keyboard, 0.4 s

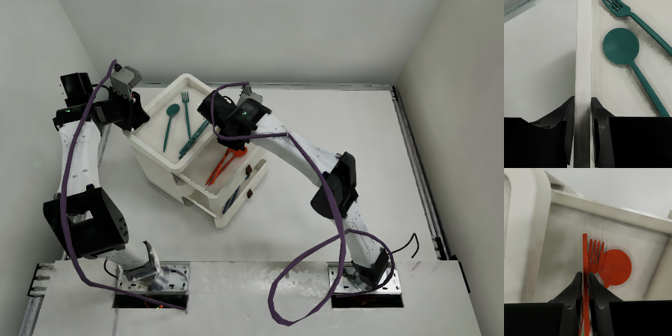R -45 758 529, 0 80 61, 92 24 -31, 4. L -293 698 575, 49 51 70, 83 -2 -56, 16. Camera 964, 2 87 50, 100 -2 0

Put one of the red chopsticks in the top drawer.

R> f3 z11 L> x16
